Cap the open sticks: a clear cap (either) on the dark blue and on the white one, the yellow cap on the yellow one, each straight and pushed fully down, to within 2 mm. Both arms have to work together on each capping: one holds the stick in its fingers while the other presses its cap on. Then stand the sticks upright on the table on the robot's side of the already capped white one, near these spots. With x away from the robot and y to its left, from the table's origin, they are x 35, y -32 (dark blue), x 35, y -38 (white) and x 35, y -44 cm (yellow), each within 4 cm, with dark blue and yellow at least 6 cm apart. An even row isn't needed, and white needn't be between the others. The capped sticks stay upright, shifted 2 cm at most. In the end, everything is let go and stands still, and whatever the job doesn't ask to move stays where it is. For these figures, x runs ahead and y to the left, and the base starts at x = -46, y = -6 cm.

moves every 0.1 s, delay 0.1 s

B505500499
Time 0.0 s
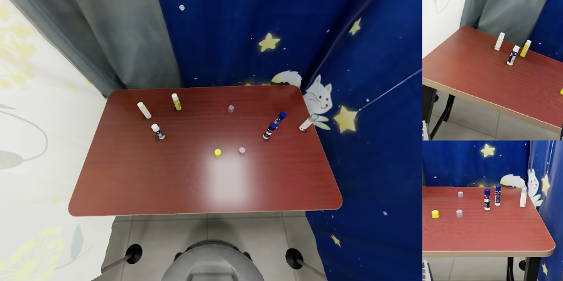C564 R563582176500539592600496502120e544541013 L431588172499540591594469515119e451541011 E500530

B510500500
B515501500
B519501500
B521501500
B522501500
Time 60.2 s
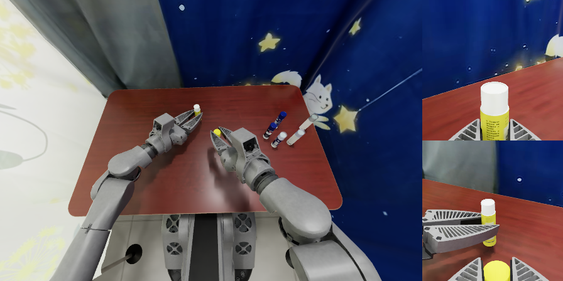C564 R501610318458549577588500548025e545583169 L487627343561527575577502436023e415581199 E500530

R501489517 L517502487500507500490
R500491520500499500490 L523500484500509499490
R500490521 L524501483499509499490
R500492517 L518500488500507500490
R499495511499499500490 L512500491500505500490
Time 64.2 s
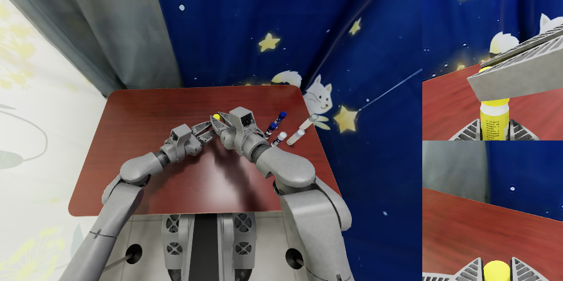C564 R500614334456548576587500550025e544585185 L503628331571527565567501426023e416581198 E500530

R502512498
R502512498
R503513498 L501499500
R503513498 L501499500
R503513498 L502498500
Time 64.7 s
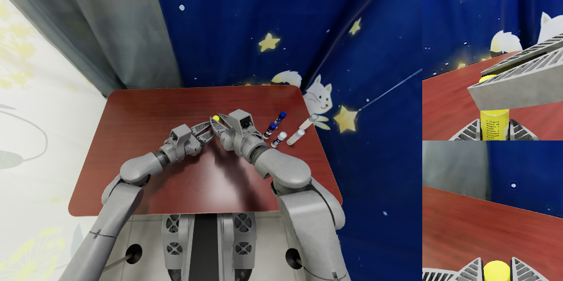C564 R500617334455547576586500550025e544585184 L503629332571528565567501426023e416581198 E500530

R500500500500500500490 L502497500
R500500500 L503497500
L503497500
R500503499 L503498499
R500503499 L502498499
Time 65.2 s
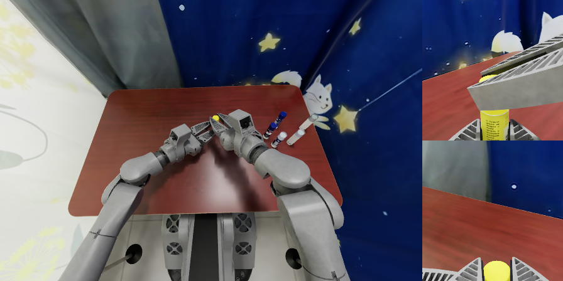C564 R500616334455547576586500550025e544585184 L502629332571527565567502426023e416581198 E500530

R500503499 L502498499500501499529
R500503499 L502499500500501499529
R500503499 L502500500500501500524
R500502499 L500504499
L497503497
L495503496
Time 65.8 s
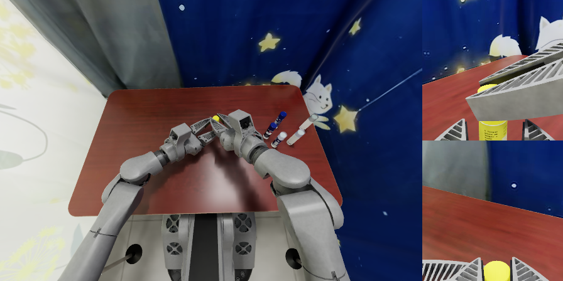C564 R500617334456547576586500550025e545585184 L504627332572526564566501425050e416581198 E500530

R511494501 L492504494
R521487503 L490504492
R530488496501502500490 L490503492
R531493488501503500490 L491503493
R531500481500504500490 L492503494
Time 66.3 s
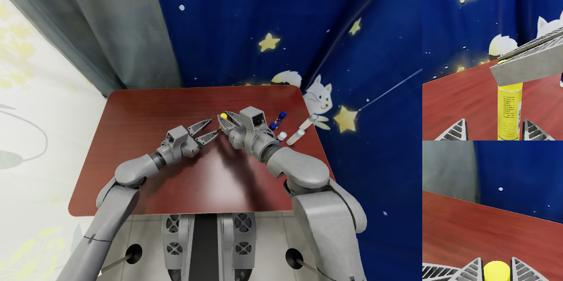C564 R510613333458547577588500548025e547585182 L501627329572526564566502425050e415581195 E500530

R519500487 L494504496
R519500486500504500490 L494503496499498500500
R528498484500506500490 L493502496499497500500
R532500481499508500490 L491503496499496500500
R519501486499505500490 L493503498499497500500
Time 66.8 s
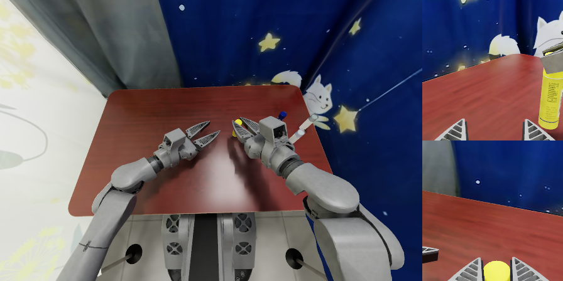C564 R524613326465547581592500539025e548584172 L499626326571526566568501426050e414582191 E500530

R519502485499505500490 L493503498499497500500
R529501483500507500490 L491502498500496501500
R532502480500508501490 L491502497500496501500
R519500487500505501490 L493503498499497500500
R519500487500504500490 L492503498499497500500
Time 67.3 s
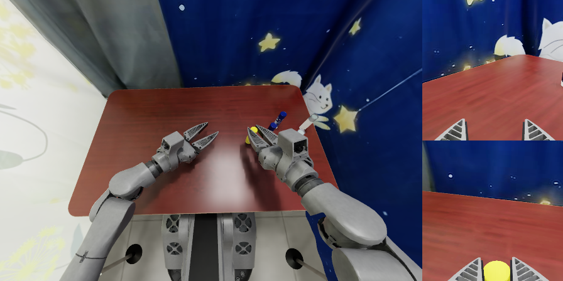C564 R535614319474548584595501530025e546582162 L497626324569526568570501429050e414582187 E500530

R528499484500506500490 L491502498499496500500
R532499481500508500490 L491502497499496501500
R519499487500505500490 L493503498499497501500
R520499487500505500490 L493503498500497500500
R529498484500507500490 L491502497500496500500
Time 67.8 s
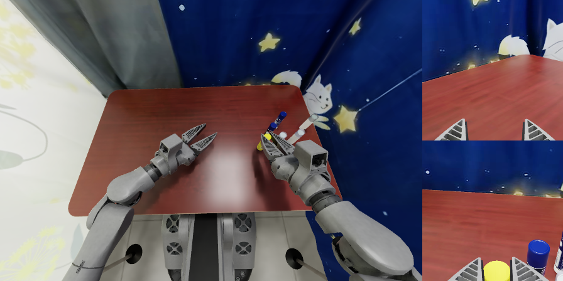C564 R548614312482548586598500520025e544579155 L495625323566526570573501431050e415582183 E500530

R532499481500508500490 L491500497500495501500
R519499487500505500490 L493501498500497501500
R520499487500505500490 L493502497499497500500
R529498484501507500490 L492501497499496500500
R533499481501508500490 L492501496499496500500
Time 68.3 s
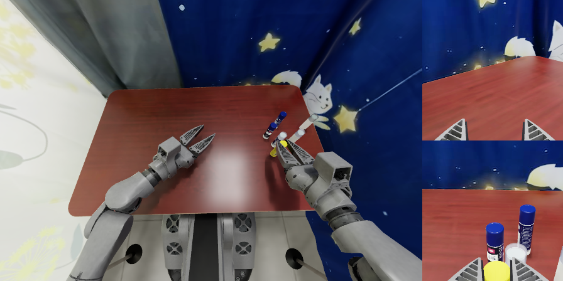C564 R562614304493549587600500508025e541576149 L494623321563526574576501435050e415582178 E500530

R520499487500505500490 L493503498
R522499494500505500490 L492503498500497501500
R532499496500507500490 L491501497500496501500
R536500496500508500490 L491500496499496501500
R531499509500508500490 L491501496499496501500
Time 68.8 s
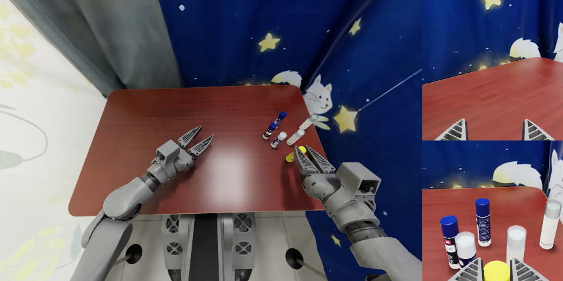C564 R576614300503549587600500497025e539575149 L492622319560526576578501438050e416582174 E500530

R528499521500508500490 L491501497499495500500
R529497527500508500490 L491501496499495500500
R520497518500505499490e507509520 L493502497500497501500
R519496518501503499490e510509520 L493503498500497501500
R522498521500503500490 L492500498500497501500
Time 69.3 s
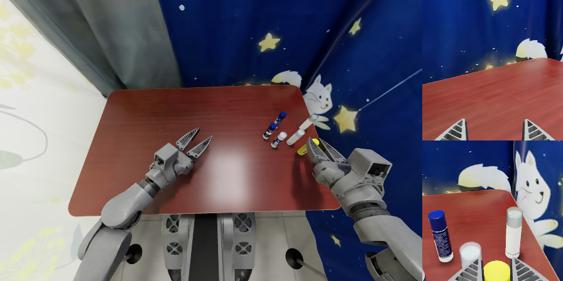C564 R588614309512549586599500486025e540580160 L490622317556526579581501442050e418582169 E500530

R523497523500504500490 L493499497500497500500
R518496520501503500490 L493501498499497500500
R515500515 L492501498499496501500
R512504511 L492501498499496501500
R509502510 L494502497
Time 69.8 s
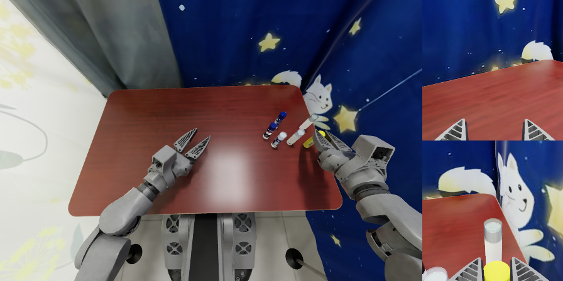C564 R596616317516550585598500482025e543583169 L489620315553526581584500445050e418581166 E500530

R507501509 L495503497500498500500
R506500507 L494503498
R505499506 L495502499500498501500
R503499504 L494501500500497501500
R502500503 L495501499
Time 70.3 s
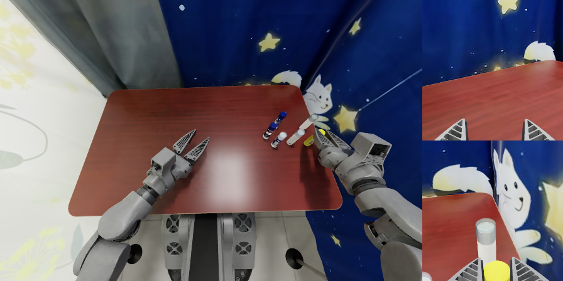C564 R598618319516550585598500482024e544584172 L488619314551526582585501447050e419581164 E500530

R502502502 L496502498
R501502502 L495502498499498500500
R501502501 L495503499
L496503500
L496503500
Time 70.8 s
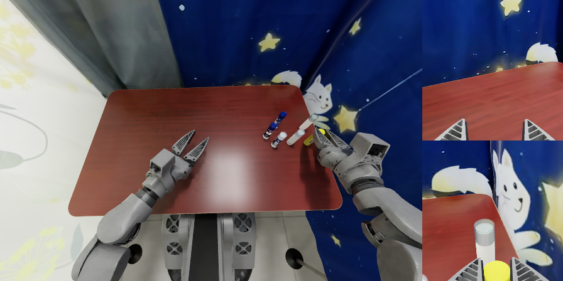C564 R599618320516549586598500482024e544584172 L488618314551526582585500448050e420580162 E500530

L496503500
L496504501
L496504501
L497503500
L498502500
